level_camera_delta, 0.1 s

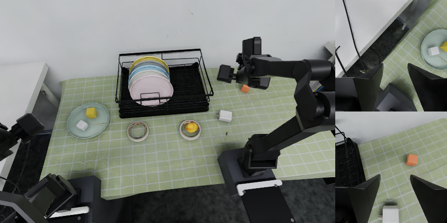R 291 569 522, 13 82 56, 97 2 -25, 55. L -462 522 212, -26 94 22, 67 1 75, 44. Camera 711, -1 84 54, 100 1 0

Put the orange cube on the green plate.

R541532522497517500501 L500500500500500500501
